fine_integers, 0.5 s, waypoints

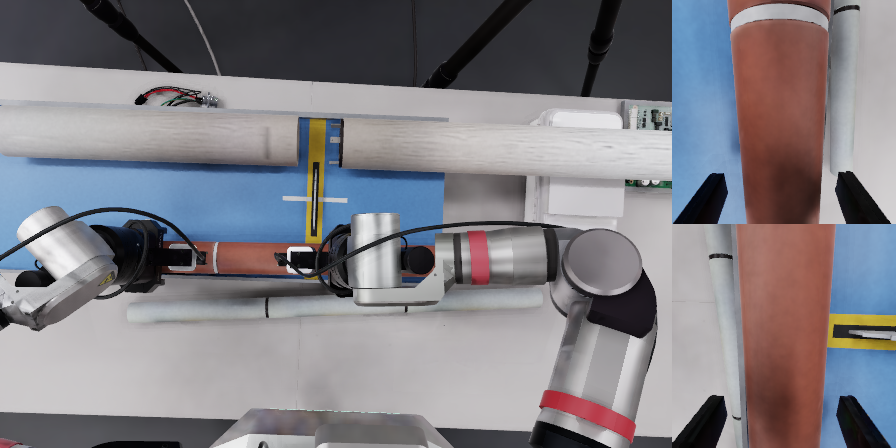R 231 -15 183, -9 15 -98, 100 3 -9, 78. L 224 315 180, -8 -16 -98, -100 -3 8, 78. Camera 309 23 1095, -1 -2 -100, 5 -100 2
23145,-1454,18304,-20808,-21228,-641,7835,22392,31459,18037,21351,-20632,814,7816

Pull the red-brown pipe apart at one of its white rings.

23097,-1368,17277,-20799,-21211,-624,7806,22323,31265,17011,21360,-20597,820,7796
